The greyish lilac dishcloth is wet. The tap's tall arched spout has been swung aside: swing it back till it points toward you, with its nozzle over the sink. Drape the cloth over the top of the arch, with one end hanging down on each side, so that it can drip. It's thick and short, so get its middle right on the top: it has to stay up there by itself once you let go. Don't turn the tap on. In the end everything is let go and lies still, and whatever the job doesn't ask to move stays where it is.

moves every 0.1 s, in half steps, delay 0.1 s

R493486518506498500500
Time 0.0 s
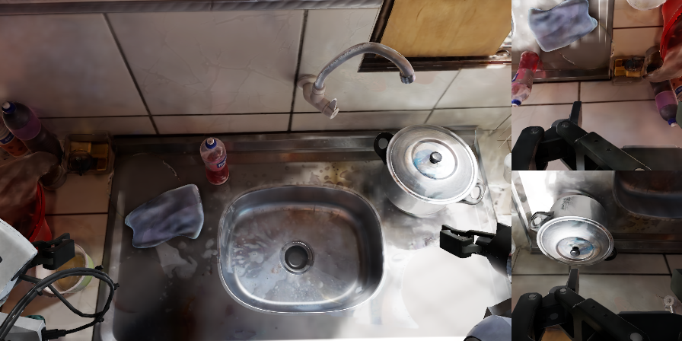C569 R590678293498587549400500496088e581634143 L409675287496587550400496498089e428635137

R484474535512494503500
R471452565522490503500
R458436588528486505500
R447418612534480510494
R440404627535478512494
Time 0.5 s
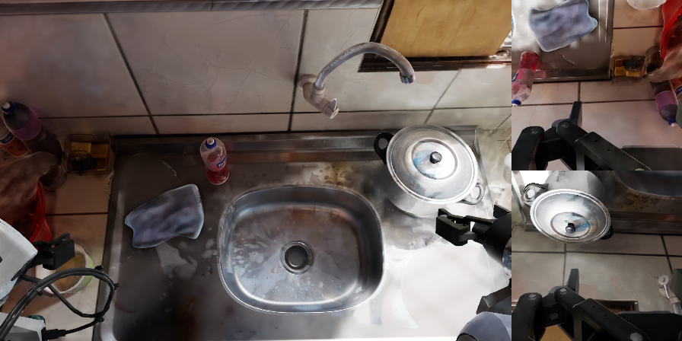C569 R586672302496581559400501492088e584632146 L409675287496587550400496498089e428635137

R440398637537476512491
R439396641538476510500
R444402638536478510495
R448406632534480510500
R457420610528484507500
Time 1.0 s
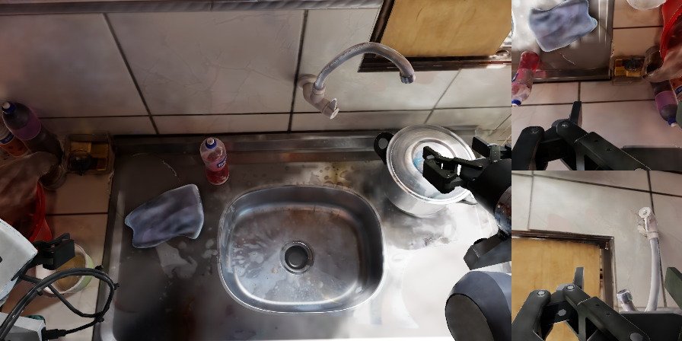C569 R575654324482562576403499478078e594622159 L409675287496587550400496498089e428635137

R466430593524486505500
R475448567518490505500
R484460545512494505500
R491470528508496502500
R497476516
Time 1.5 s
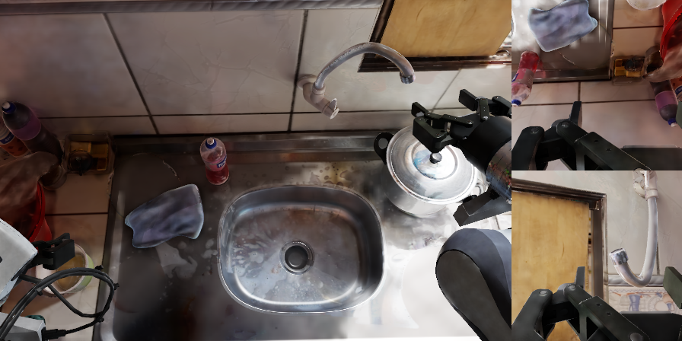C569 R570646338475552582404500471077e599616172 L409675287496587550400496498089e428635137

R498480510
R500482508
R498484508
R498484508
R498486508
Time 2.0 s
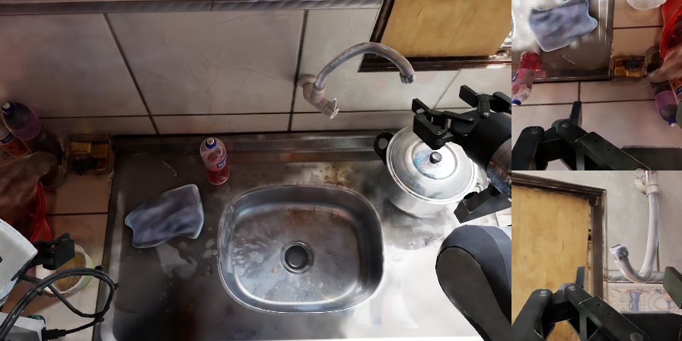C569 R569645339475551582404500470077e600615173 L409675287496587550400496498089e428635137

R498492506
R500498506
hold
hold
hold
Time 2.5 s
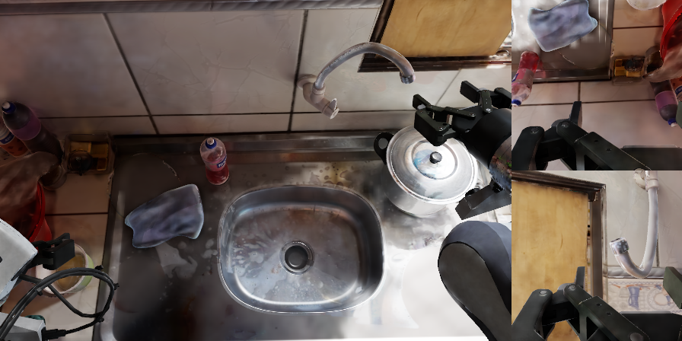C569 R569643340474550583405500470077e600615174 L409675287496587550400496498089e428635137

hold
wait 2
R493510514500494500493
R487522527500490500493
R476538549500482502486
R469548565500478500493
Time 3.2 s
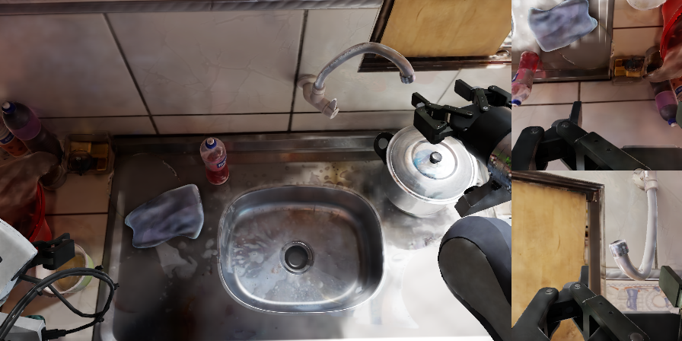C569 R568645342471550582406500467070e602615178 L409675287496587550400496498089e428635137

R467552575500476500487
R466552579500476500493
R471540567500478500490
R476530553500482500500
R469512513500494500481
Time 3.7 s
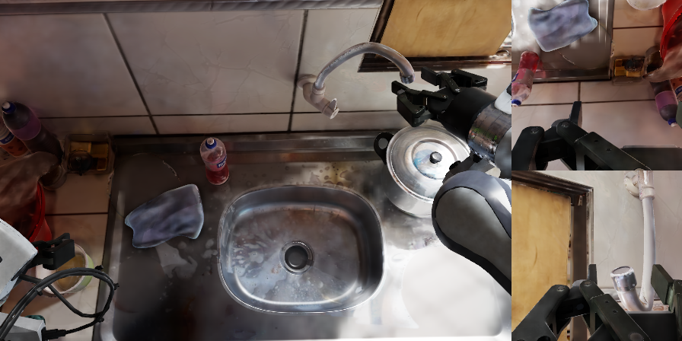C569 R563656354459550576412500453055e611614194 L409675287496587550400496498089e428635137

R463500476500506500484
R446496447500516500485
R435506429498524500500
R425518426496528500500
R421526430496530500500
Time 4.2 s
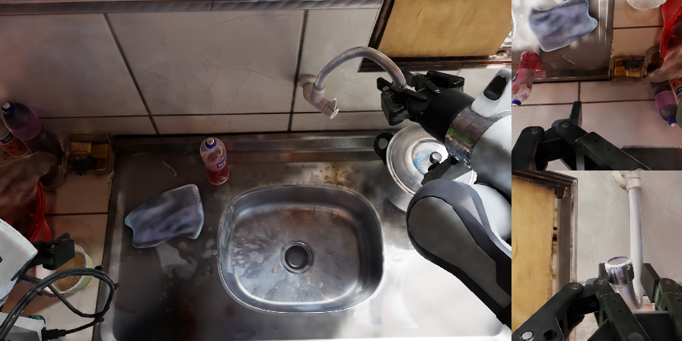C569 R555653352460548578411500455037e608612195 L409675287496587550400496498089e428635137

R421528442496530500500
R420526454496530498500
R423524466496530498500
R427522479496530498500
R447520488498526496500
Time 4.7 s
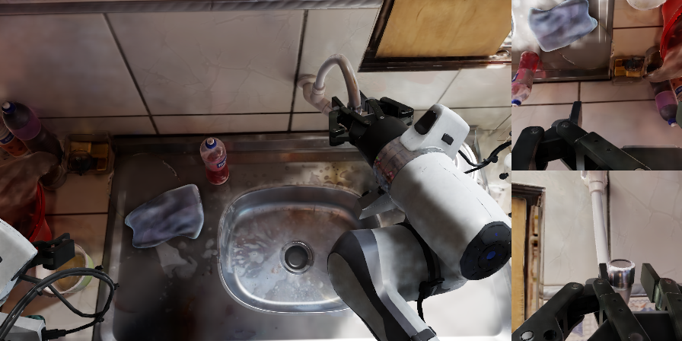C569 R534654342474549583404498472037e582609185 L409675287496587550400496498089e428635137

R464514496498522496500
R490506500500514496500
R506500498500510496500
R516498497500508496520
R518498495500506496520
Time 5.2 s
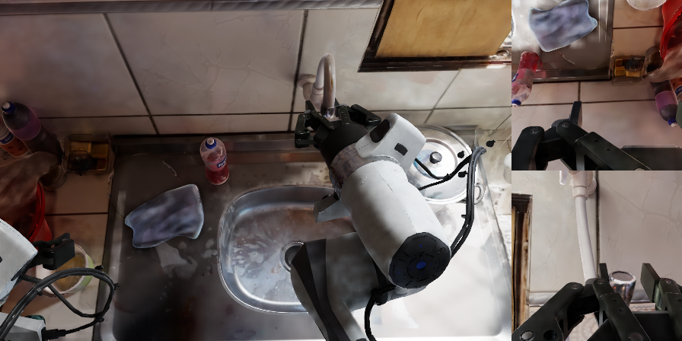C569 R525656342481549585402498479038e567610183 L409675287496587550400496498089e428635137

R516500495498506496519
R516500495498506496506
R516500493498506498500
R512500493
R506500490
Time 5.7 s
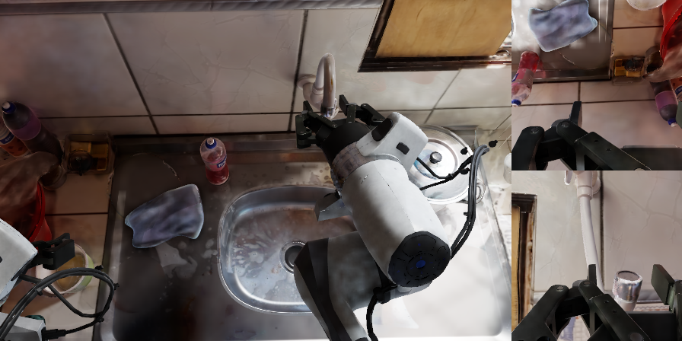C569 R527656342483550585402499481057e567610183 L409675287496587550400496498089e428635137

R502500492
R502502494
R502504496
R502506498
R502506498
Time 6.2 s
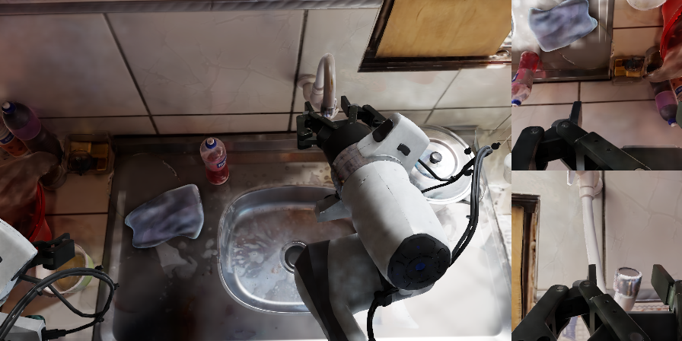C569 R527656341484550585402499482057e566611181 L409675287496587550400496498089e428635137

R502504498
hold
hold
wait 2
R503486480 L509516512496498500500
R508474460 L521530523492496498500
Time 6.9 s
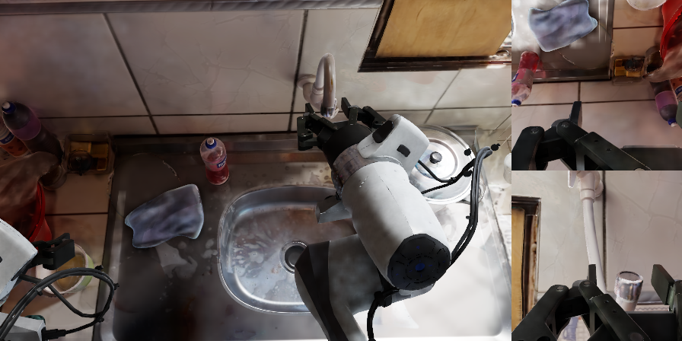C569 R527657341484551585402499482057e566611181 L409675287496587550400496498089e428635137

R519462431 L540558546484492497500
R528454405 L557576567480490495500
R551456390502490500506 L576598588474486493500
R571462385504480502506 L585612600470486493500
R601478389504470502513 L587618608466484492500
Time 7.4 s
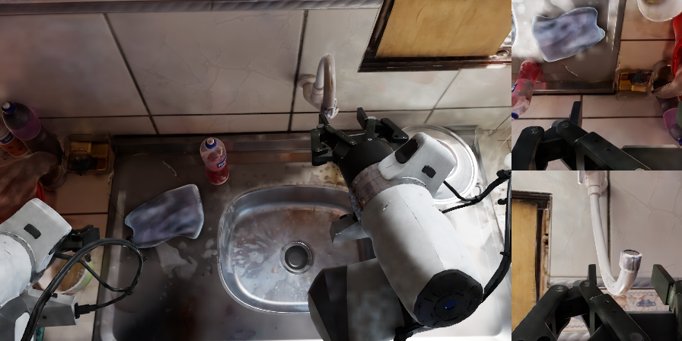C569 R534648330485549586402500482060e573616167 L416687294495591541400497493089e428625148

R619494395504464504508 L589618614464484490500
R625504400504460504514 L587620612464482490500
R623506402504458504508 L585624610465482488500
R613502405506458504513 L579632604466482488495
R602496409508460502507 L576638596468482489495
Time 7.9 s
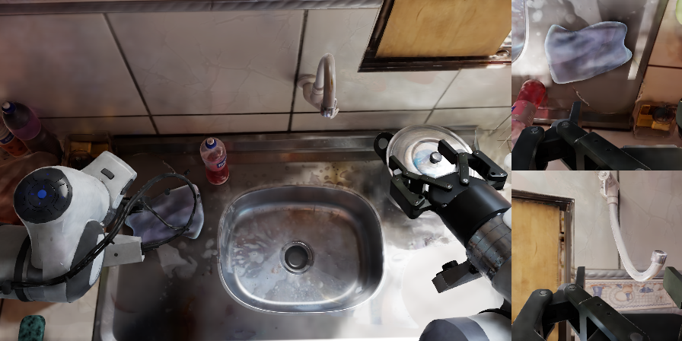C569 R561646314469547583406499465077e600632149 L430710310495598520401498483088e428609183

R580494424510464502510 L566642583472484491482
R563494437508470500500 L559642571476486491486
R536496458508476500500 L545626556482490493479
R519496475506482498500 L534608544486490495491
R504496490504488496500 L523576531490492498490
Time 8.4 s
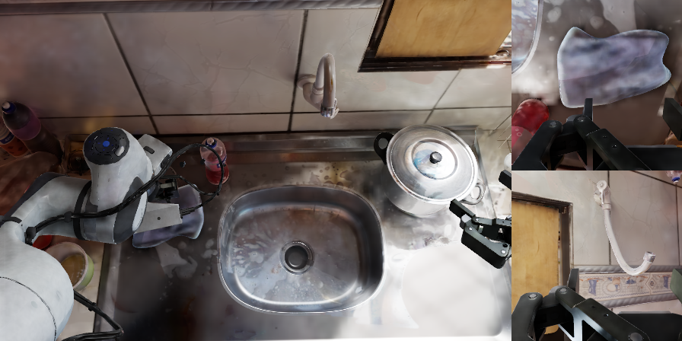C569 R577645301454543578413498451088e612653139 L439737321499600503403499476065e428609217

R498498498502490496500 L517550523494494498500
R496498504502492496500 L511522517
R496498504502492496500 L509504512
R496498504502494496500 L508496510
R496498504502494496500 L508494508
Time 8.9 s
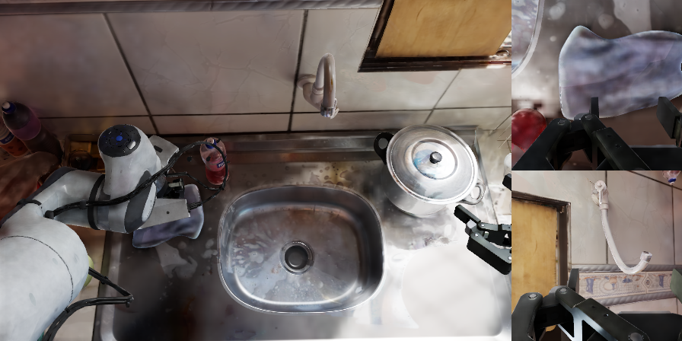C569 R578645300453542578414498449088e613655138 L441746323500600499403500474059e428612228

R496498504502494498500 L508496506
R496496504 L508496504
R498496504 L506498502
R498494504
R502494502
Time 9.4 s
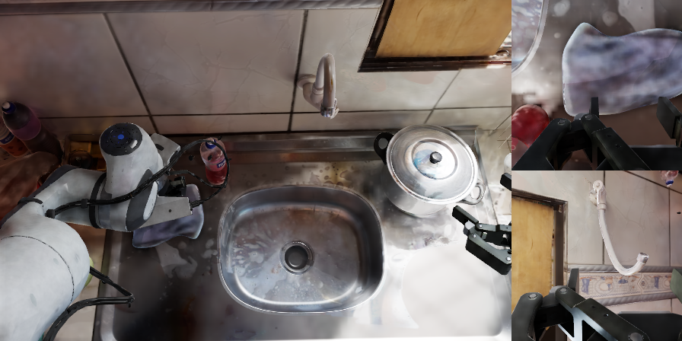C569 R577646300452542577415500447088e614655138 L442745324500600500404500473059e428612228

R502496502
R504498502
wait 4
L500522498
L502542496500502502500
L504570492500504500500
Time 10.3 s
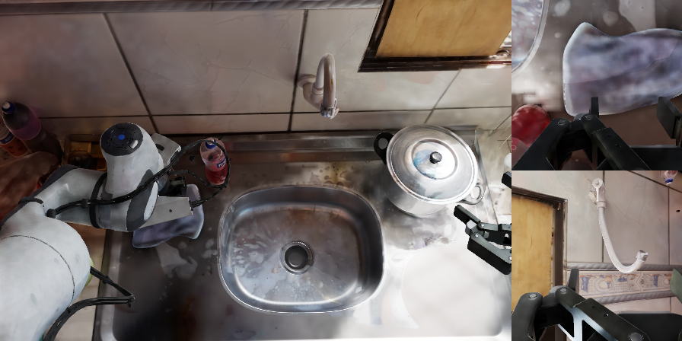C569 R577645300451542577416500446088e615655139 L442746324500600500404500473059e428612229

L507592486
L507598484500504500500
L507596486
L504576490500504500500
L500558492
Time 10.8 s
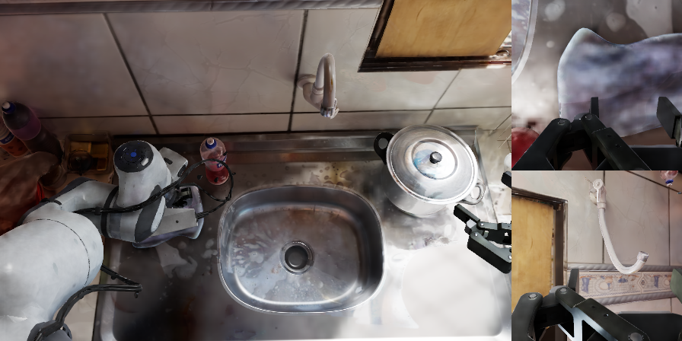C569 R577645300451542577416500446088e615655139 L444761323500600500403500475059e428616237

L496542494
L494534496
L492530498
L494530498
L494524498500500502460
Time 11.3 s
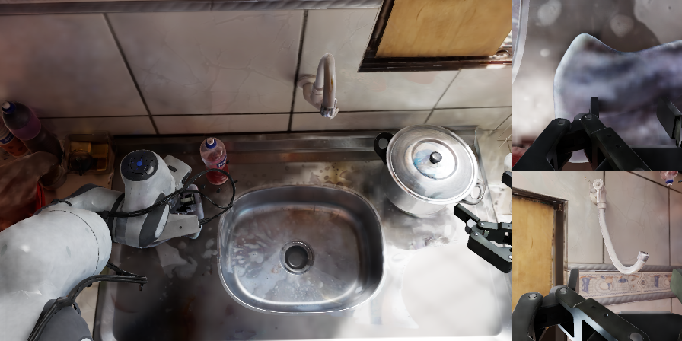C569 R577645300451542577416500446088e614655139 L444768322501600500403501476059e428620243

L494520498500500502460
L492516496498500502460
L490518494498500502460
L490518494498500502460
L492518494498500502460
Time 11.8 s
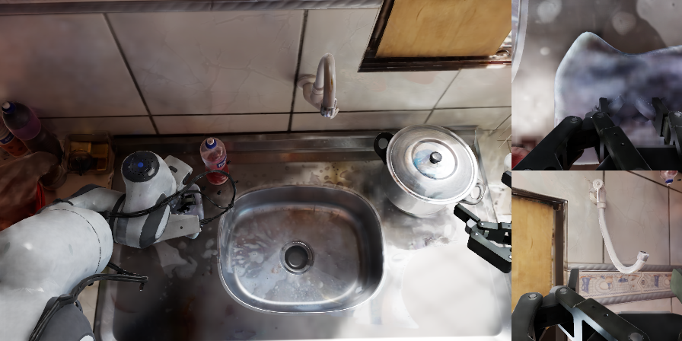C569 R578645300451542577416500446088e614655139 L444769323500600501403501477043e428620244

L492516494
L492516494
L492516494
L492516494
L492516494
L492516494
L492516494
L492516494
L492516494
L492516494
L492516494
L492516494
L492494494
L492470494
L492444494
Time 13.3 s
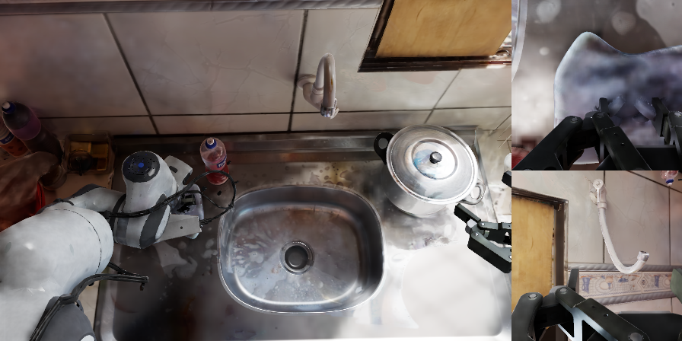C569 R578645300451542577416500446088e614655139 L444769323500600501403500477043e429620243

L492420492
L494400490
L499390488
L509382484
L517382481502502496490
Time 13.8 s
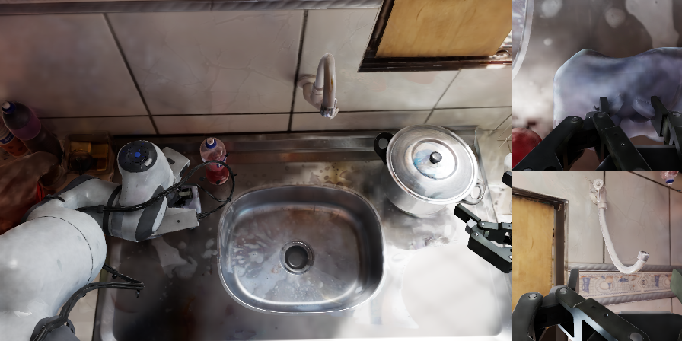C569 R578645300451542577416500447088e614655139 L443758324498600501403498476042e429616236

L531364477508506496490
L543348474512510497490
L554330466516512497490
L558318459518514497490
L558312455518516497490
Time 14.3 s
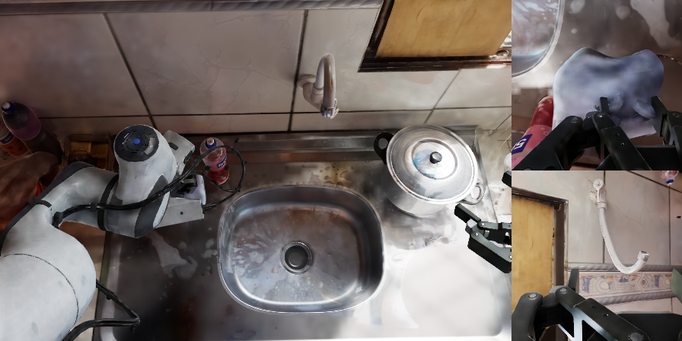C569 R578645300451542577416500447088e614655139 L450735325498600508402499479042e430610220

L558314453520516499490
L558316453520516499490
L558320455520516497490
L560322459518516497490
L560322465518516497490
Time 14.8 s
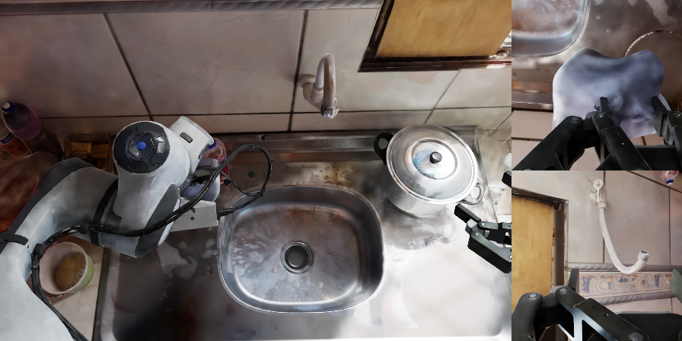C569 R578645300451542577416500447088e614655139 L461701322497597523401500487042e430607196

L562322467518516497490
L564324469516516497490
L566324469516518497490
L566324469516518499490
L566324469518518499490
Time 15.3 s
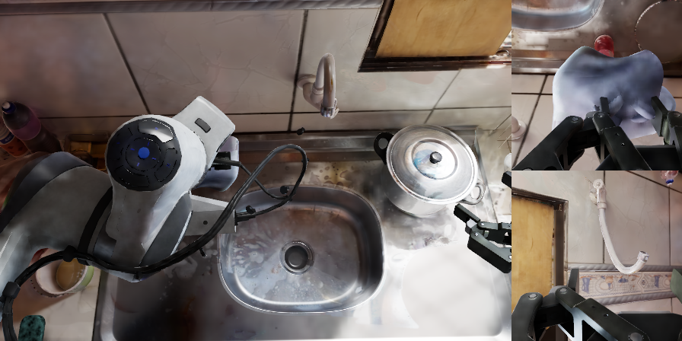C569 R578645300451542577416500446088e614655139 L472669319499593537400501494042e429608183

L564326469518518501490
L565326475518518501490
L567328479518520503490
L576338498520520505490
L585350514522520505490
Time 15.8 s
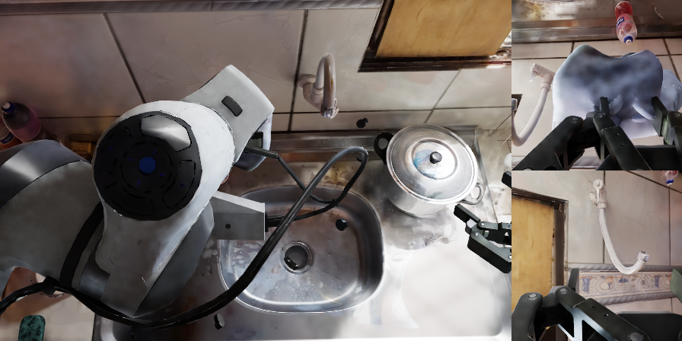C569 R578645300451542577416500447088e614655139 L485636317504587550400503503042e430609180

L592380538514516505490
L595408556508512504490
L599436577500508504490
L600452591
L600468599
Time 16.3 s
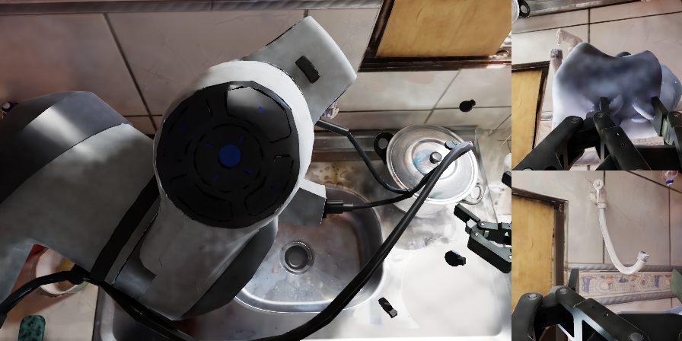C569 R578645300451542577416500447088e614655139 L501616322505581559401499511042e434608192

L599476601494502498490
L597484601494502496490
L598488599494502496490
L592492586494502496490
L589494576494502494490
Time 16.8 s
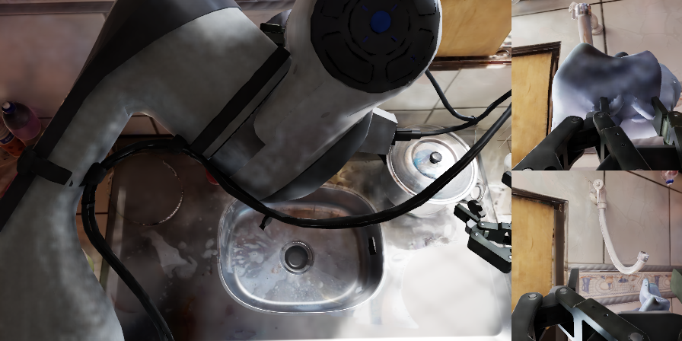C569 R578645300451542577416500447088e614655139 L518615340503581559401497510042e442611220

L568494555494504494490
L548490536494504494490
L525486517494504496490
L510482502
L504482494
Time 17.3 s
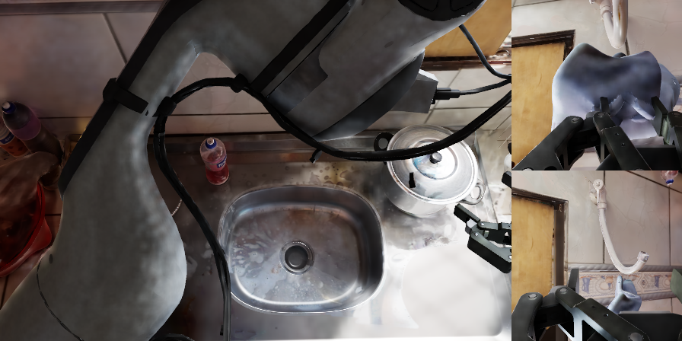C569 R578645300451542577416500447088e614655139 L529616351505581558400499510042e452621238

L500484490
L500486490
L500490490
L502492492
L502496496
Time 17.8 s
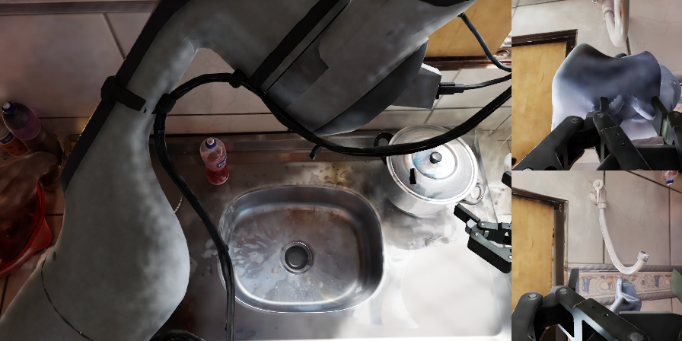C569 R578645300451542577416500447088e614655139 L529614350506582557400500510042e454623239

hold
hold
hold
hold
hold
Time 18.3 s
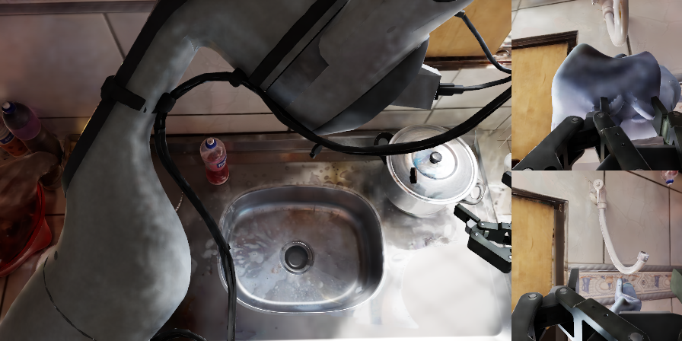C569 R578645300451542577415500447088e614655139 L529614350506582557401499512041e455623239

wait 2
L484508497498498500490
L470516499494498500490
L460528498488498501490
L456538494484498501490
L465546488480498501490
L477548485478500501490
L487550483478500501490
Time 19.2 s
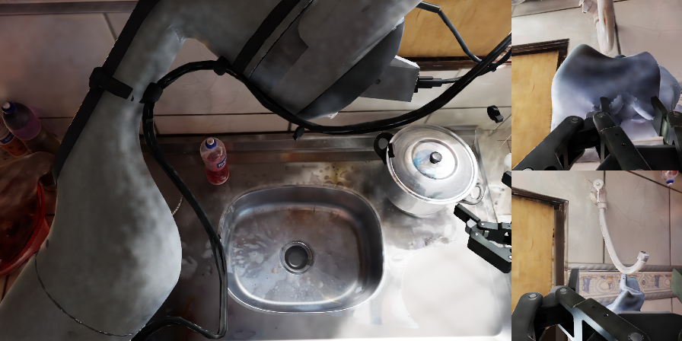C569 R578645300451542577415500447088e614655139 L524618352504585553401499510041e453623241

L497552488478502499490
L500550494478502497490
L504544496480502495490
L506528496484502493490
L510516496490502494490
